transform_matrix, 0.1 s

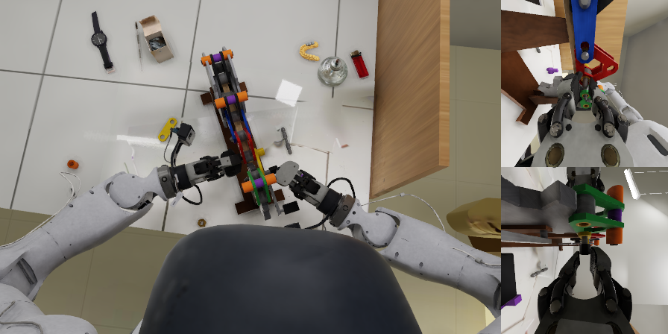R 362 -33 160, 44 90 -2, 2 1 100, 18. L 378 70 159, 42 -91 1, -1 0 100, 11. Camera 177 14 1030, 21 2 -98, 11 -99 0
right matrix: -0.896 0.019 0.443 0.362 0.443 0.013 0.896 -0.033 0.012 1.000 -0.020 0.160; gripper: 0.018
left matrix: 0.906 -0.011 0.423 0.378 0.423 0.001 -0.906 0.070 0.009 1.000 0.006 0.159; gripper: 0.011

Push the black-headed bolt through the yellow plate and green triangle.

right matrix: -0.897 0.021 0.442 0.360 0.442 0.011 0.897 -0.029 0.014 1.000 -0.020 0.160; gripper: 0.000
left matrix: 0.906 -0.010 0.423 0.378 0.424 0.001 -0.906 0.070 0.009 1.000 0.005 0.159; gripper: 0.005
